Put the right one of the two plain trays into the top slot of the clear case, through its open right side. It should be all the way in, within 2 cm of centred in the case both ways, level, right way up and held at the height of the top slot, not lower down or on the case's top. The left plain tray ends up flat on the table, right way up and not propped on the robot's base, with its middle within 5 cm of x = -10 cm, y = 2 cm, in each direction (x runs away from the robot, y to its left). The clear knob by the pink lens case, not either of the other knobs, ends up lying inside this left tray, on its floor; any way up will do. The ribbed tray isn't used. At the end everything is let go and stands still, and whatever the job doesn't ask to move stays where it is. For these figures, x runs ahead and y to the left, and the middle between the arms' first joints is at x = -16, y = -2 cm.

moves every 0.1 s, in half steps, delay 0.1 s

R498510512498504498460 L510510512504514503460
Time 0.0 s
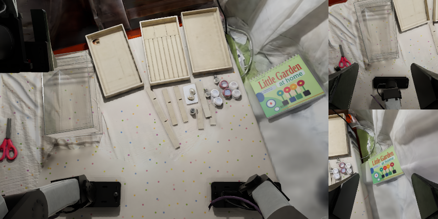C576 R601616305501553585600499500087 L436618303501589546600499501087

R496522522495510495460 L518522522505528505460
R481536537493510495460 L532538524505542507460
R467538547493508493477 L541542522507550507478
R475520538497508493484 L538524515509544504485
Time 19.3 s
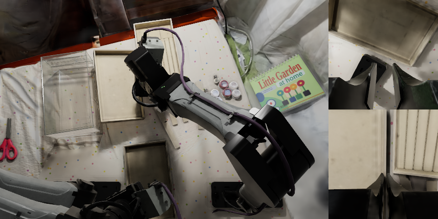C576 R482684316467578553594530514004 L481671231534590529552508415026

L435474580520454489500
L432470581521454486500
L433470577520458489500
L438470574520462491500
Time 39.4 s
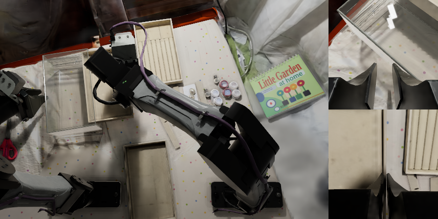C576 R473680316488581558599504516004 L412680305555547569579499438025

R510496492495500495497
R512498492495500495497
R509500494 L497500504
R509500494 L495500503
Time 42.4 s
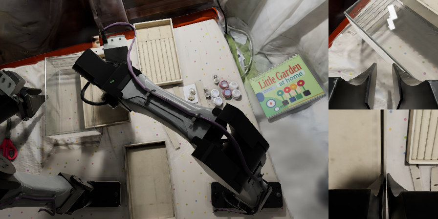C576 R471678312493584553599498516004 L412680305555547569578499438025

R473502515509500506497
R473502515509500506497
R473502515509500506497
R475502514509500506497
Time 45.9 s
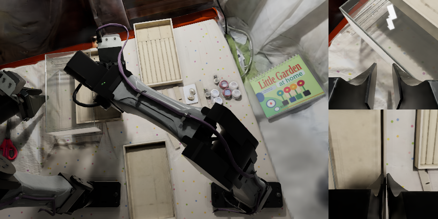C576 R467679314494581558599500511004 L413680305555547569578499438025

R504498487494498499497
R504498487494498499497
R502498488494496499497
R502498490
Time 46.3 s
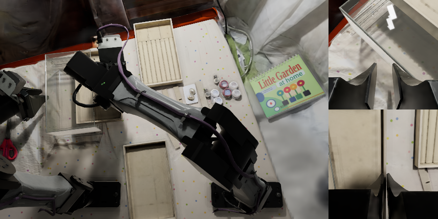C576 R467679314494582558599500510004 L413680305555547569578499438025

R500498490
R500498490
R500498490
R499498492
R501498492
R501498492
R499498494
R501498494
R501498494
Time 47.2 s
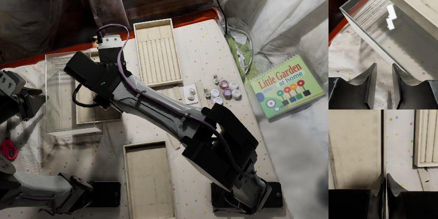C576 R467679313495582557599499510004 L413680305555547569578499438025

hold
hold
R500498502
R499498504
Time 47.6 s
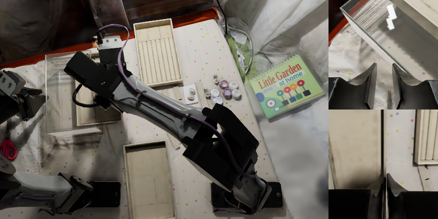C576 R467679312494583555599500511004 L413680305555547569578499438025

R499498504
R499498504
R499498504
hold
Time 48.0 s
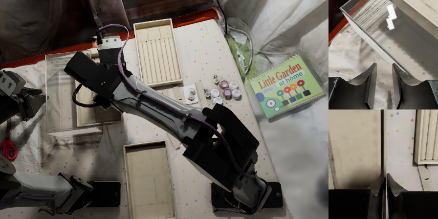C576 R467679312494583555599499512004 L413680305555547569578499438025

hold
R491498503501502504540
R483496503503500509540
R474492508502500523530
R469490513502500535500
R470488517500502547500
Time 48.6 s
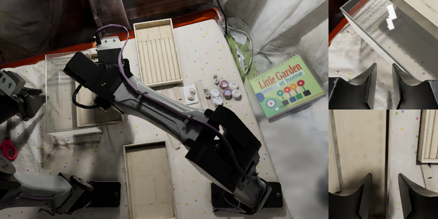C576 R466677310489584553599504514043 L413680305555547569578499438025

R471482525500504557500
R476478532499506561500
R477476538498508565500
R475474538500508565500
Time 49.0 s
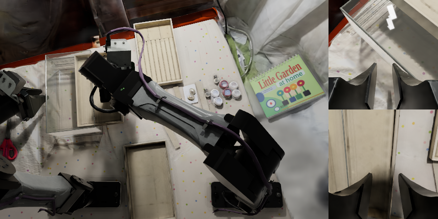C576 R466676309468581549595528515043 L413680305555547569578499438025

R474472534500506565500
R478474533499506563500
R482472533499508561500
R490478533499510549500
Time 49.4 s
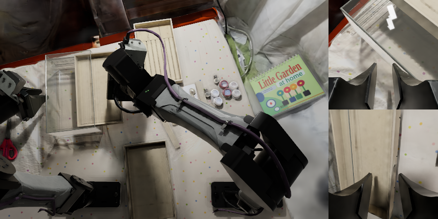C576 R466676309453574547587547513044 L413680305555547569578499438025

R496486532499510538500
R487490528502512525500
R481496527502514513500
R469496525503512509500
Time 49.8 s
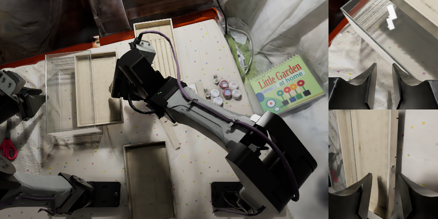C576 R467676310445570546581558509044 L413680305555547569578499438025

R463498526503512509500
R453498524505510507500
R453506526503510505500
R455514526501510504500
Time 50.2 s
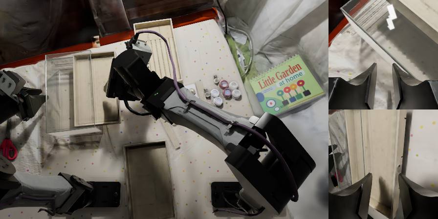C576 R462673309443567547579560510044 L413680305555547569578499438025

R461518525502510502500
R465518524502510502500
R473518526502510502500
R473518526500510502500
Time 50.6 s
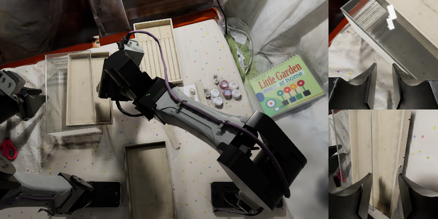C576 R459673309442567547579561511044 L413680305555547569578499438025

R473520526500512502500
R471520525500510502500
R469522523500510500500
R477522524500510500500
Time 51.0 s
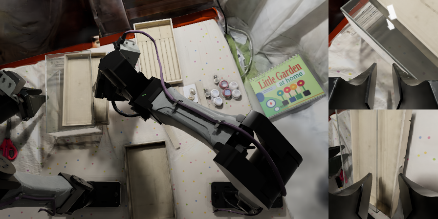C576 R456672309441566547578561512044 L413680305555547569578499438025

R484524523500510500500
R489526525500510500500
R489526525500512500500
R489526525498512500500
R489526525498512500500
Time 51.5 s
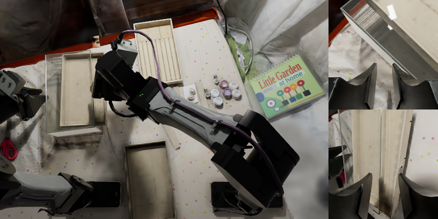C576 R455672309442566547578561511044 L413680305555547569578499438025

R490522521500508500500
R493510515502506502500
R494496513503504505500
R492488511505502505500
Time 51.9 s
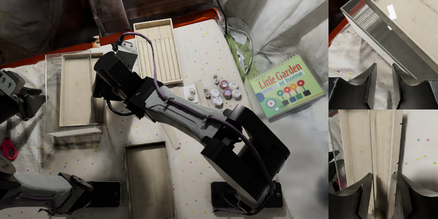C576 R454676310445568548580560507044 L413680305555547569578499438025

R494490509
R495494505
R497496504
hold
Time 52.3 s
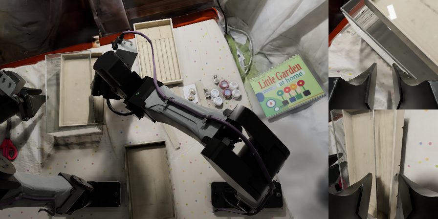C576 R454675311444566550579561508044 L413680305555547569578499438025

hold
hold
hold
R492504499498500500500
R484506497496502497500
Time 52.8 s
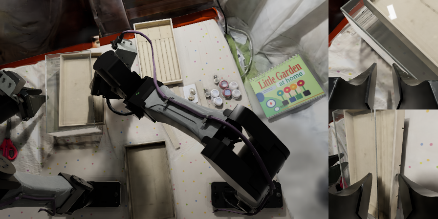C576 R453675312444566550579561508044 L413680305555547569578499438025

R477504494
R474506487
R477510482497502495500
R481516482495502495500
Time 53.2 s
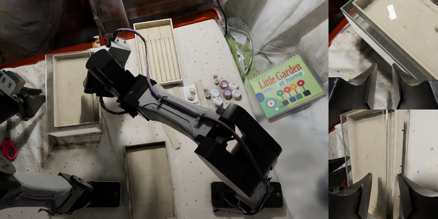C576 R448673313442564551577563509044 L413680305555547569578499438025

R487518483493502493500
R488516486493500493500
R491516484493500493500
R491518482493500493500
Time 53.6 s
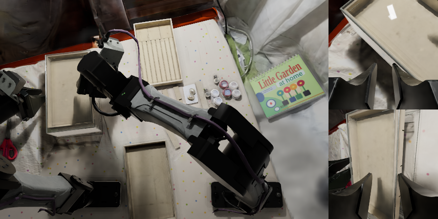C576 R444673312442563552577563509044 L413680305555547569578499438025

R493516482493498495500
R493514480493498495500
R496514479492496497500
R496514477492496497500
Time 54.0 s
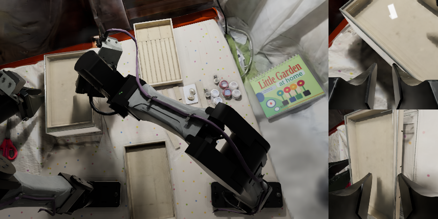C576 R444674313443564552578562509044 L412680305555547569578500438025

R494512477494494497500
R492512474494492497500
R518506479494492497500 L509500496499502496500
R542498481494490497500 L516500491497504495500
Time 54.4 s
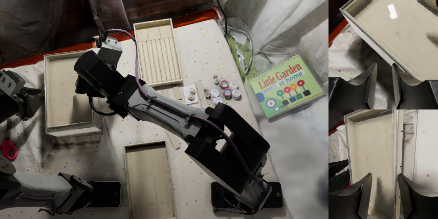C576 R444674313444564552578562508044 L412680305555547569578500438025

R571500478493488495500 L505488485496504491500
R597496479492488490500 L494476479494502489500
R597480491497490493500 L487474479494502487500
R604476499497484485500 L491460484492498486500
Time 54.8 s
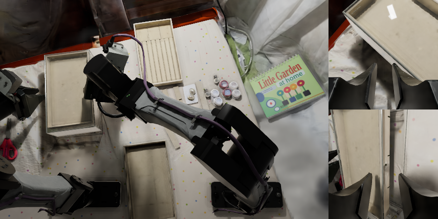C576 R450676309443568547579560509044 L411677305555547568578500437025

R610490489492476474500 L498444487491496484500
R605502483491474470500 L503440492490496486500
R611502482490470468500 L508432503495496493500
R615494482490468468500 L516428511498496498500
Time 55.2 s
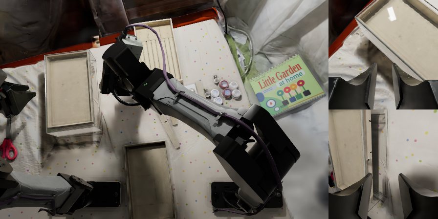C576 R462675311446573542583554513044 L408669305556547568578497438025

R614484488490468468500 L521426516500496500500
R615470495493468470500 L527432519500498500500
R613464496493466470500 L529444518498500498500
R607468491493468472500 L526458515498500498500
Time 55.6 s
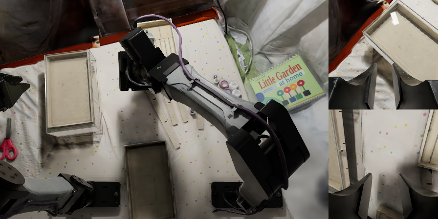C576 R475676313453582532588542521044 L410658307554547570579501439025

R609472491493468472500 L519474509
R614478490491468472500 L511486504
R610482489491470472500 L506492501
R611488492491470472500 L502494502
